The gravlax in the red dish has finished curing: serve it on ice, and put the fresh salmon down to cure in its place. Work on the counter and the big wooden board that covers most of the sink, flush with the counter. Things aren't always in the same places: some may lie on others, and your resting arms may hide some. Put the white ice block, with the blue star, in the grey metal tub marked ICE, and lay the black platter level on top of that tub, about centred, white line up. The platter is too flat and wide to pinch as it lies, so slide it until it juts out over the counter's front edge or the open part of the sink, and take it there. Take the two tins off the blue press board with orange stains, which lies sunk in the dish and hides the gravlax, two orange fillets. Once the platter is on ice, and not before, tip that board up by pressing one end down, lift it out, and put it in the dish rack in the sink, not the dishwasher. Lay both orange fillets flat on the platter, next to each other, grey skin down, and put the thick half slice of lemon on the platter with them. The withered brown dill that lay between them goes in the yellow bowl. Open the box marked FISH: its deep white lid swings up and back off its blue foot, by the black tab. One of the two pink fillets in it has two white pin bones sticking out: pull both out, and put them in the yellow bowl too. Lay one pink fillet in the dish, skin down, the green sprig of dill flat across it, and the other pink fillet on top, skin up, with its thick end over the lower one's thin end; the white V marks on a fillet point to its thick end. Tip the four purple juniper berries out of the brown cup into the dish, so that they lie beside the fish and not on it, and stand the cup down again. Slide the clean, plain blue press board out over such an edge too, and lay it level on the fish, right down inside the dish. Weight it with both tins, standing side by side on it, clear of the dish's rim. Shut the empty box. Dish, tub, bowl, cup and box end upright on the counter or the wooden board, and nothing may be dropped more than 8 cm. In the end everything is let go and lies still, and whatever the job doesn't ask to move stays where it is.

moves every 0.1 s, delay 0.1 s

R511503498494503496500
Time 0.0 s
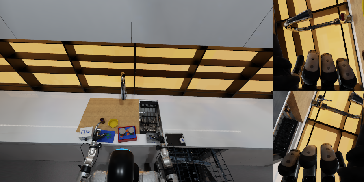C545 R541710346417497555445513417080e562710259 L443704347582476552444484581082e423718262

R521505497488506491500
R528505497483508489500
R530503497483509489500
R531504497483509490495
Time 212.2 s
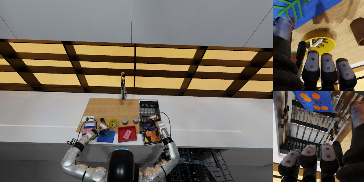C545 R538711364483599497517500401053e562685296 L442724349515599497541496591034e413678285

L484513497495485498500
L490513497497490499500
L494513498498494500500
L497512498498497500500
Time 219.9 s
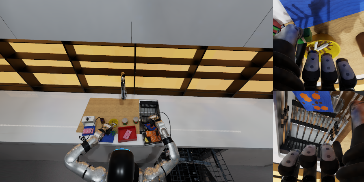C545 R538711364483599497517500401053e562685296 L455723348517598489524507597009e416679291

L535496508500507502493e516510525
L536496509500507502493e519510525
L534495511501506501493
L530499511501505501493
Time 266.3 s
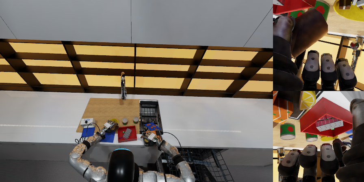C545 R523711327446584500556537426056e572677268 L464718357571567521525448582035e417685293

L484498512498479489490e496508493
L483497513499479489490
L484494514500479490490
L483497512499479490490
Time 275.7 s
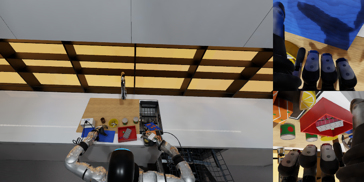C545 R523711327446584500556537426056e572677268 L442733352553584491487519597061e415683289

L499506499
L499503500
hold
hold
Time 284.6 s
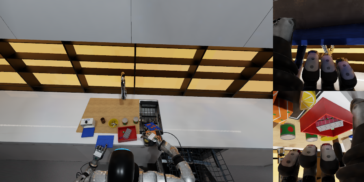C545 R523711327446584500556537426057e572677268 L445740326546543578521410537019e420713261

L501501500499500500495
L501503499498500500495
L501503499498500500495
L501490499
L501478499
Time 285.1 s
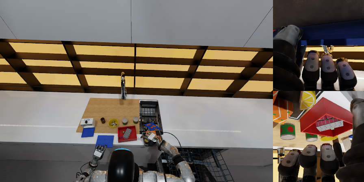C545 R523711327446584500556537426057e572677268 L445739326545542578522409536008e419712260

L502467499
L502461502
L502472503502499498495
L501485503502499498495
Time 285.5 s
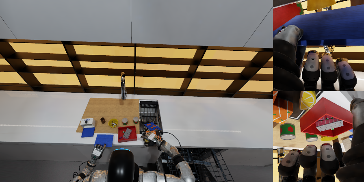C545 R523711327446584500556537426057e572677268 L445731325545545577523411539008e416706258

L500494502
L500497501
L500497500
L500497500
L500497500
L500497501
L500497500
L500497500
L500497501
L500497501
L500497500
L500497500
L500497501
L500497501
L500497501
L500497500
L500497500
L500498500
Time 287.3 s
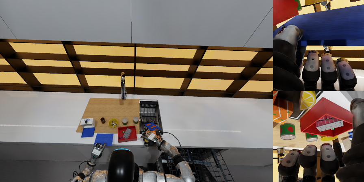C545 R523711327446584500556537426057e572677268 L445728325545544578522410538008e415704257

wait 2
L510481504499500499495
L519463507498499499495
L531465510497498498495
L537477513496497497495
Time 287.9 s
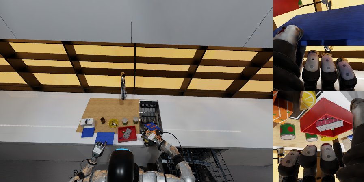C545 R523711327446584500556537426057e572677268 L450721328544547577521412541008e414703258

L538489513495497498495
L540494510494498499495
L541495510494498499495
L540495509495499499495
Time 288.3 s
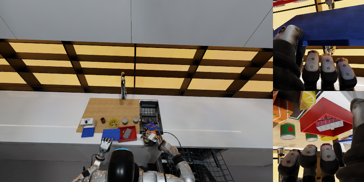C545 R523711327446584500556537426057e572677268 L462718333543550575517414548008e417709261

L539495509495499500495
L540495509495499500495
L539494509495499500495
L537495508496498500495
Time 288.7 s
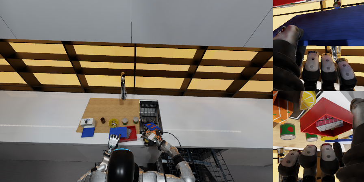C545 R523711327446584500556537426057e572677268 L476716337542555572514417554008e426720268

L532497507496498501495
L528496506497498501495
L523496505498499501495
L519496504499500500495
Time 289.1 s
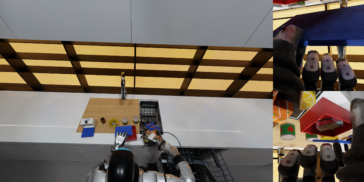C545 R523711327446584500556537426057e572677268 L486716341541559570512421560008e436726274

L513500502
L509503500501500500495
L507504499
L507503498
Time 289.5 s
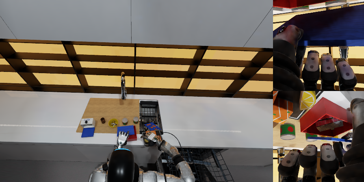C545 R523711327446584500556537426057e572677268 L489718342539561569512423562008e440727276

L507503498
L508503499501501499495
L507501499
L506499498
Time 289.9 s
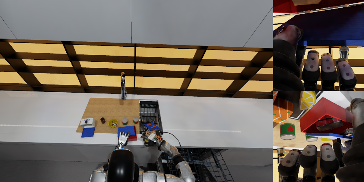C545 R523711327446584500556537426057e572677268 L490720342538561569512423562008e441728275

L506496497
L506496497
L506496497
L505496497e499499504
L505495497e499499504
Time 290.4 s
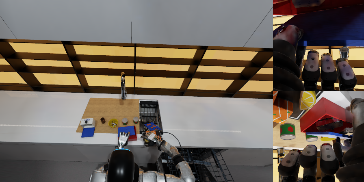C545 R523711327446584500556537426057e572677268 L490721342538562569511423563007e441728275

L506495497
L505495498
L505495498
L506495498
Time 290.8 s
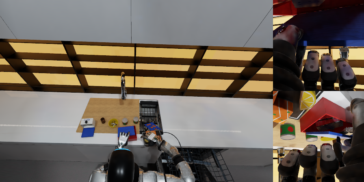C545 R523711327446584500556537426057e572677268 L490721342538561569511423563007e441728276

L506495498
L505495498
L505495498
L505495498
L505495498
L505495498
L505495498
L505495498
L505495498
L505495498
L505496498
L503496498
L502497499
L501497499
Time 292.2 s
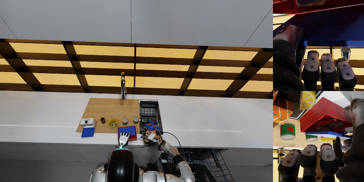C545 R523711327446584500556537426057e572677268 L492720342540561569512423562007e441728276

L501497500
L501497500
L502499498503499501495
L503502496506498502495
L502505497505498502495
L501506498503499501495
L501503499
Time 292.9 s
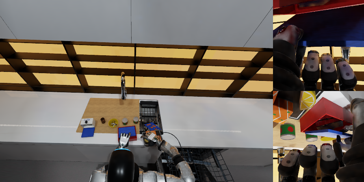C545 R523711327446584500556537426057e572677268 L492721341538559571512420559007e442729275

L501502499
L501501499500500500514
L501501499500500500514e497498505
L501501499500500500507e497498505
